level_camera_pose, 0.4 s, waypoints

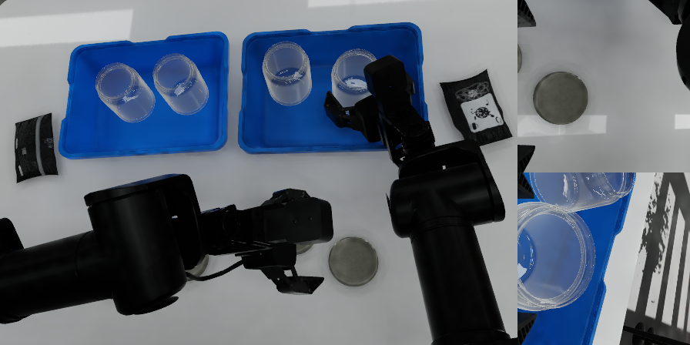R 40 793 430, -34 50 80, 92 -1 40, 100. L -22 739 120, 53 85 4, 3 3 -100, 100. Camera 841, -15 94 31, 99 16 0
R510698357466550580592499540100 L495685280553585504503503400100

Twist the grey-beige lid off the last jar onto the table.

R515681345466550580592499539100 L460674288557575534542510410099
